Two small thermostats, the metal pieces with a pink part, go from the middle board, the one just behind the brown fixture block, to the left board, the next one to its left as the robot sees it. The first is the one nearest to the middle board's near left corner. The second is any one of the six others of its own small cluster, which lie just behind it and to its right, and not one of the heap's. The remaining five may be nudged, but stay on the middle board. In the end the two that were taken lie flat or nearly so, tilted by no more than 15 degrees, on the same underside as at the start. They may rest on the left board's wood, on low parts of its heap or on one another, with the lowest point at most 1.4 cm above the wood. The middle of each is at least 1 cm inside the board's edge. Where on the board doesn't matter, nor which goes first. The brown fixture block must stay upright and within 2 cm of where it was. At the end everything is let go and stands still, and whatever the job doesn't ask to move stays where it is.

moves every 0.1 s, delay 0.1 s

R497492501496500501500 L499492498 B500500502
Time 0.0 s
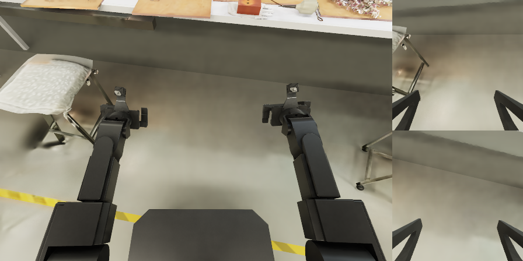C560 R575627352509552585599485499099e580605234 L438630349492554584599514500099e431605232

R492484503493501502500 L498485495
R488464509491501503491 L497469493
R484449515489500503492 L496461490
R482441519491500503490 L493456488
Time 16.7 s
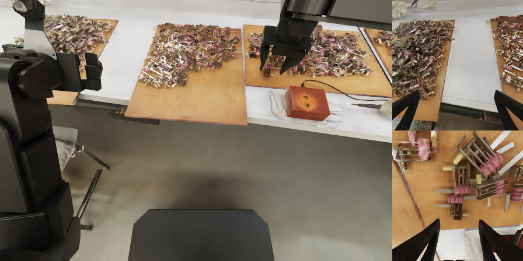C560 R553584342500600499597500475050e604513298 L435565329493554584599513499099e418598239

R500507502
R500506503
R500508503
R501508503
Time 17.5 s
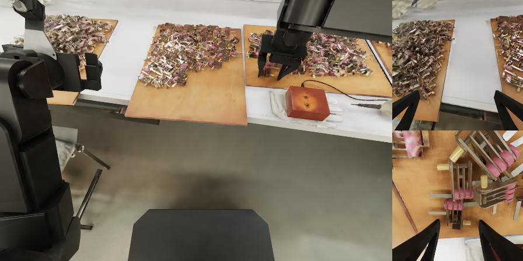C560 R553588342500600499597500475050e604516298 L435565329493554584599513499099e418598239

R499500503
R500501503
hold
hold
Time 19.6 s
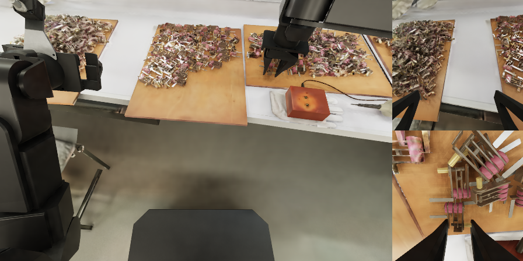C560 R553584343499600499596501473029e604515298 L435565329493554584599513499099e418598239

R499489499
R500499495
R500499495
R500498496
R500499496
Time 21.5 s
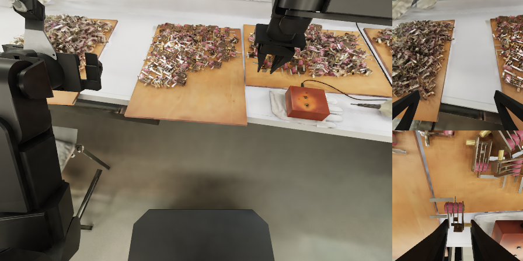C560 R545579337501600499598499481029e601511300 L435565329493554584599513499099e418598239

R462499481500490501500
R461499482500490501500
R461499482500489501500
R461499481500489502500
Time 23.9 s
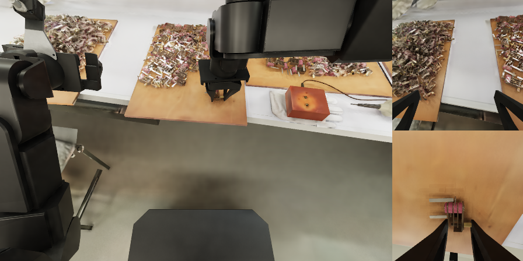C560 R516588322500600499600500508029e581519308 L435565329493554584599513499099e418598239

hold
hold
hold
R500500500500500500522
R500499500500500500522
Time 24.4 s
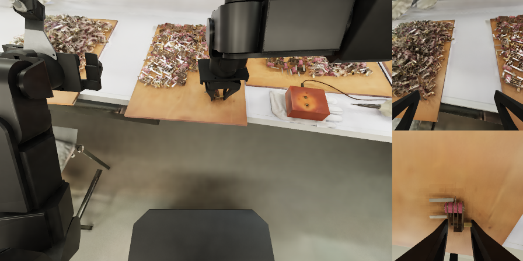C560 R516588322500600500600500508032e581519308 L435565329493554584599513499099e418598239

R500499500500500500514
R499498500
R499484500
R500469500
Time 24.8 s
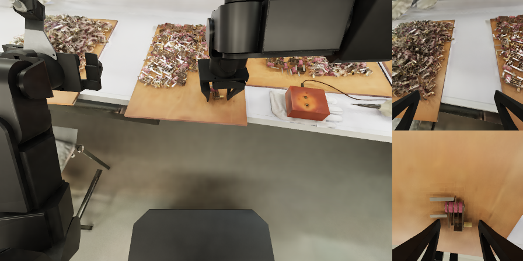C560 R516588322500600499600500508050e581518308 L435565329493554584599513499099e418598239

R510467512502497501500
R519475521502494501500
R525488517
R531494521501497499500
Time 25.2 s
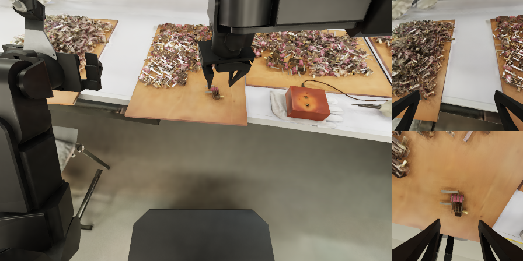C560 R519578326499600499599501515050e584508307 L435565329493554584599513499099e418598239

R529496524500492500500
R536496528501495498500
R536495530502496499500
R534496528501494499500
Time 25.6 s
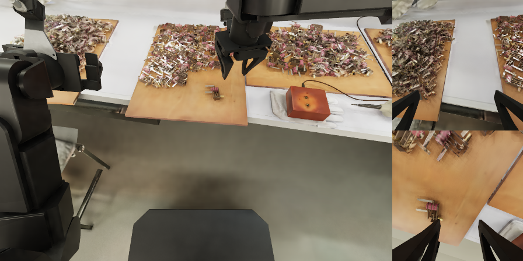C560 R526577333499600499596502529050e590503304 L435565329493554584599513499099e418598239

R537496530501495499500
R527496521
R527496521501499500500
R527495523501493500500
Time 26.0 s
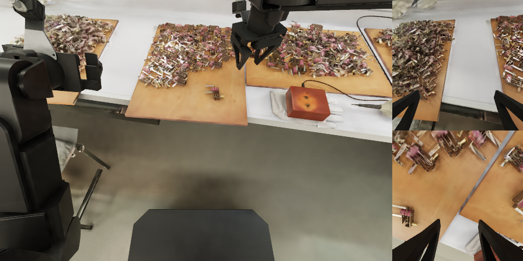C560 R535577341499600499592502539050e595501302 L435565329493554584599513499099e418598239

R537494530501496499500e511489492
R529495521e506487494
R527495521501500500500
R525496520501495501500
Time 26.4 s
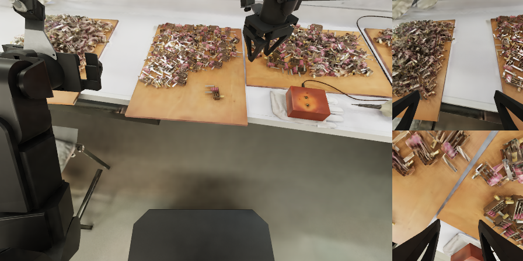C560 R544577349499600498588501548050e597499300 L435565329493554584599513499099e418598239

R531496523501498500500
R529497518500499499500
R521499513e501494498
R517500510501500500500e500494499
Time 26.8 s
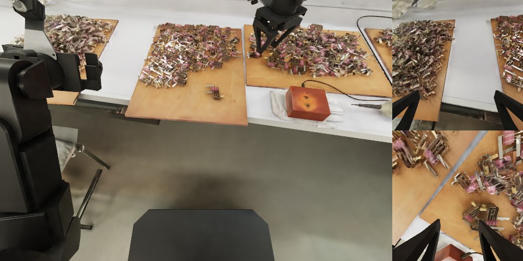C560 R551576356499600499584501555050e598499300 L435565329493554584599513499099e418598239

R514497509
R512494510501500500500
R510495508
R511496508501500500500
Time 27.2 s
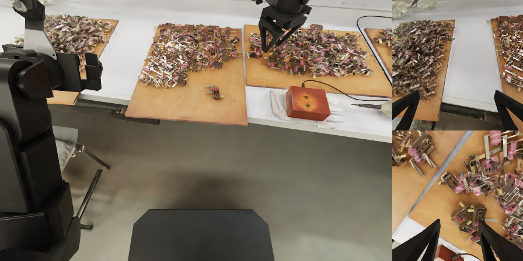C560 R555576359499600499582501557050e597498300 L435565329493554584599513499099e418598239

R510497507
R511497507500500500500
R509498505
R508499503
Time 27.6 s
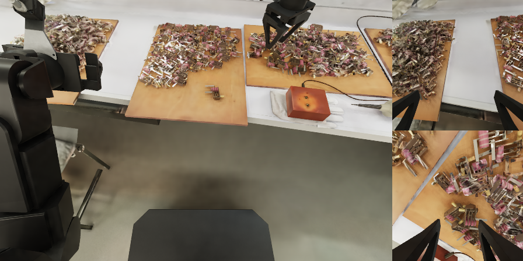C560 R557575361499600499581501558050e597498300 L435565329493554584599513499099e418598239

R505500501
R504500500
R504500500
R504500499
R503500499
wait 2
R503508500
R506514500
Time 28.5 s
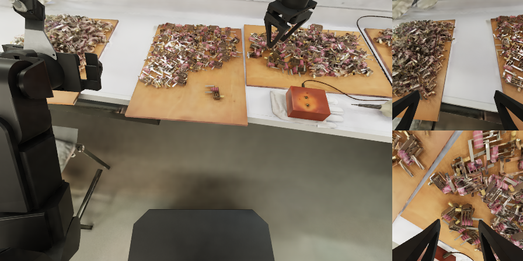C560 R558575362499600499581501558050e597498300 L435565329493554584599513499099e418598239

R506513500500502500500
R506515499
R505513499
R505513499
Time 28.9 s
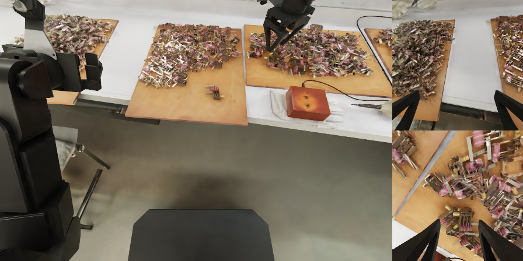C560 R559579362499600500581501558050e597500300 L435565329493554584599513499099e418598239

R505512499
R505510500
R504510500
R504511500
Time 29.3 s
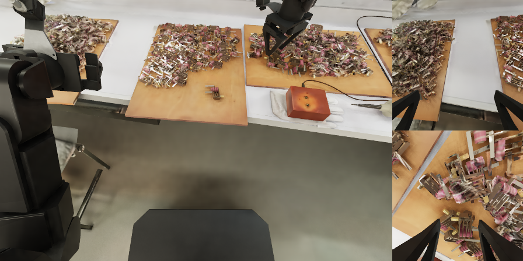C560 R559582362499600500582501558050e597501300 L435565329493554584599513499099e418598239

R503510499
R502507499
R502504500
R502504500
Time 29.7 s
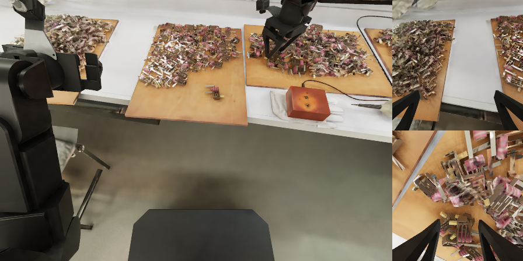C560 R560584362499600500582501557050e597503301 L435565329493554584599513499099e418598239

R502504500
R501504500
R501503500
hold
hold
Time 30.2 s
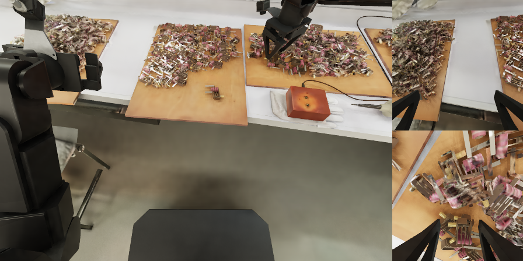C560 R560585362499600499582501557050e597503301 L435565329493554584599513499099e418598239

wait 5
R500500500500500500495
R500500500500500500495
R500500500500500500490
R500500499500500500490
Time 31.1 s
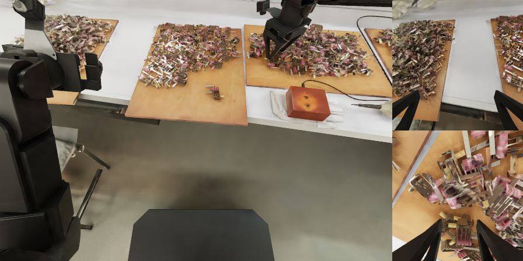C560 R560585362499600499582501557043e597503301 L435565329493554584599513499099e418598239

R499500499500500500490
R499500499500500500490
R499500499500500500490
R499500499500500500490
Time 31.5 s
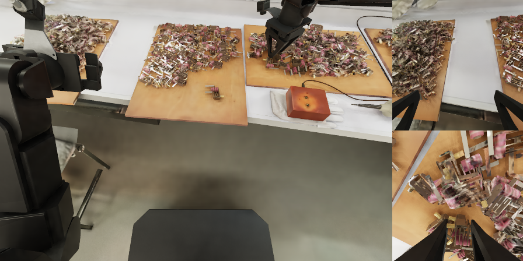C560 R561585362500600500583501556029e597503301 L435565329493554584599513499099e418598239

R499500499500499501495
R500500499500500500495
R501494500500500500495
R500488500500500500505
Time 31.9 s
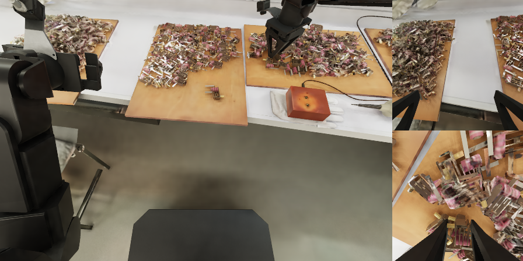C560 R560585362499600500583501557029e597503301 L435565329493554584599513499099e418598239

R501476501
R500466501
R498470503
R497482503
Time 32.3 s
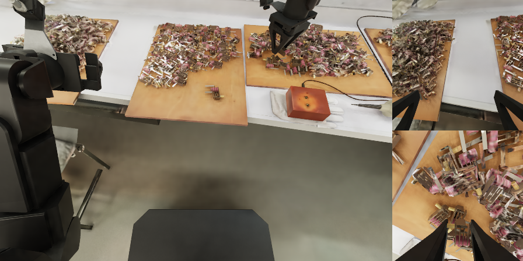C560 R562579362501600499583500556029e598501300 L435565329493554584599513499099e418598239

R496492500
R497493500
R497493500
R497493500
R498493501
R499493502
